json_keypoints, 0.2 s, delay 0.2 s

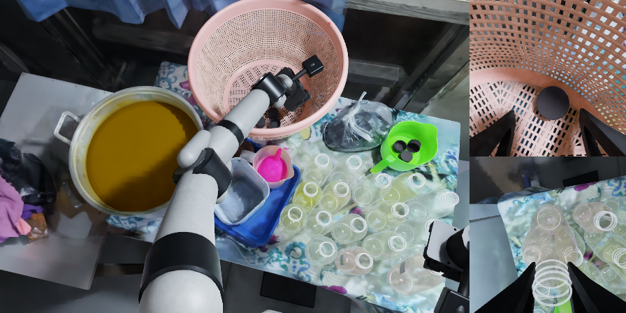R 179 -195 290, -25 1 -97, 25 97 -5, 27. L 607 90 46, 38 -37 -85, -75 -66 -5, 58. Camera 122 84 919, 28 16 -95, 21 -97 -10
{"right": {"points": [209.1, -196.2, 405.8, 173.6, -218.0, 290.8, 185.2, -172.4, 288.3]}, "left": {"points": [561.4, 134.1, 148.2, 577.8, 64.1, 44.5, 636.2, 115.7, 48.2]}}

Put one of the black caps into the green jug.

{"right": {"points": [169.6, -192.1, 331.3, 149.8, -207.9, 212.2, 159.7, -167.9, 212.4]}, "left": {"points": [568.6, 125.7, 130.8, 586.1, 57.6, 26.8, 641.3, 106.0, 30.4]}}
